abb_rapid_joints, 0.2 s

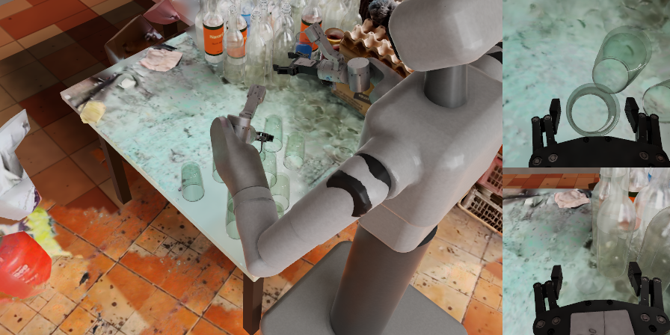R joints 1 8 -1 -100 8 27 7, 569 -222 195, 95 14 -28, 14 -99 -2, 70. L joints -23 18 36 -88 1 45 -43, 473 -9 102, 35 -62 -70, -87 -49 0, 69. Camera -251 725 1176, 46 -45 -76, -69 -72 2
T_ROB_R: MoveAbsJ [1.2,8.2,-0.9,-100.4,7.7,27.3,6.6], vmax, fine, tool0;
T_ROB_R: g_MoveTo 69.8;
T_ROB_L: MoveAbsJ [-23.2,18.1,35.6,-88.4,1.3,45.1,-43.2], vmax, fine, tool0;
T_ROB_L: g_MoveTo 69.0;

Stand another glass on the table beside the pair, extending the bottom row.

T_ROB_L: MoveAbsJ [-23.1,18.0,35.7,-88.3,1.3,45.4,-43.1], vmax, fine, tool0;
T_ROB_L: g_MoveTo 69.8;
